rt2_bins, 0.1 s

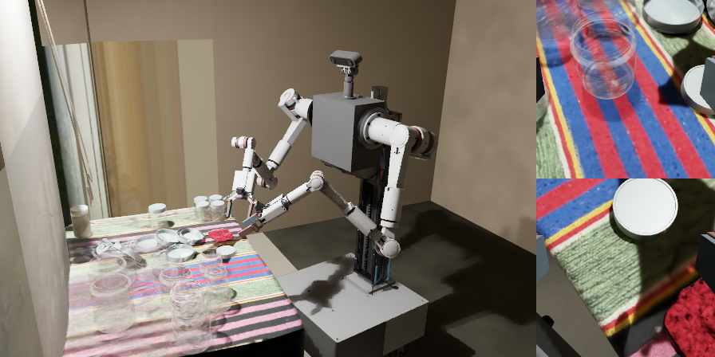R 579 -9 118, 42 37 -83, 67 -74 1, 78. L 662 173 167, 64 -49 -59, -61 -79 -1, 78. Base. Camera 1368 1495 905, -49 -80 -34, -85 52 0

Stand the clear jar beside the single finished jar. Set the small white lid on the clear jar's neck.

0 128 128 128 128 128 128 0 128 128 128 128 128 128 0 132 126 129
